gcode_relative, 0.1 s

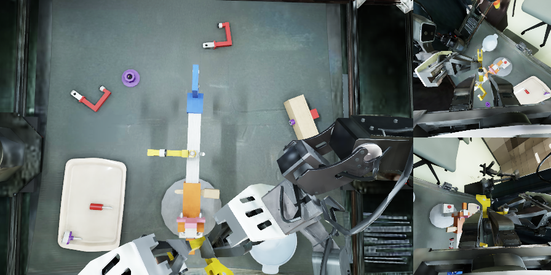R -128 -27 337, -65 60 -47, 2 63 77, 9. L -125 18 366, -1 -64 -77, -63 61 -49, 28. Camera -3 -2 699, 7 -5 -100, 0 -100 5

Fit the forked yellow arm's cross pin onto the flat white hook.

T1 G91 G1 X0.0 Y0.0 Z0.0 A0.0 B0.0 C0.0 S0.0
T2 G91 G1 X0.2 Y0.0 Z0.9 A-0.1 B0.1 C0.0 S28.4
